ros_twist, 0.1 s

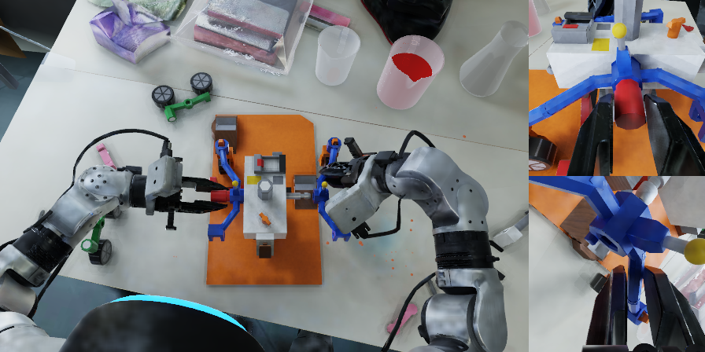R 334 -105 101, 23 61 -76, 42 64 64, 10. L 270 55 101, 16 -96 -25, -99 -16 -2, 19. Camera 83 -44 682, 37 6 -93, 16 -99 0

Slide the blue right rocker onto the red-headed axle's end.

right_twist: {linear: {x: 0.000, y: 0.000, z: 0.000}, angular: {x: -0.03, y: -0.01, z: -0.01}}
right_gripper: {position: 0.000}
left_twist: {linear: {x: 0.000, y: 0.000, z: 0.000}, angular: {x: 0.00, y: 0.00, z: 0.00}}
left_gripper: {position: 0.005}
